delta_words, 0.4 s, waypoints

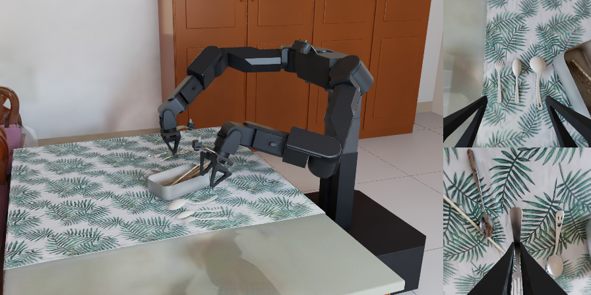R -198 725 1947, 15 99 3, 31 -2 -95, 10. L -45 655 1501, -46 87 -17, -36 -1 93, 98. Camera 782, 0 34 94, 100 0 0

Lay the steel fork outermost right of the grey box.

R left 2 down 26 near 1 tipaway 1 close 10 L right 0 tipaway 0 open 2
